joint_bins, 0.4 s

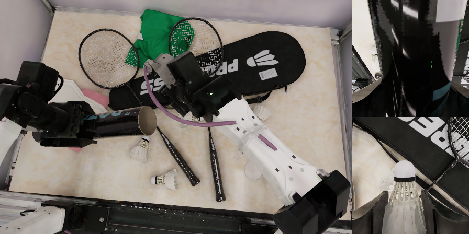R joints 41 116 103 -45 0 -15, 375 7 141, 37 35 -86, 80 -59 11, 45. L joints -1 82 75 -80 8 -95, 248 247 179, 1 -13 -99, 100 8 0, 62. Camera 149 3 776, 25 3 -97, 10 -99 -1

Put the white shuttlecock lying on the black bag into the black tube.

140 108 144 92 129 79 118 128 128 128 128 128 128 60
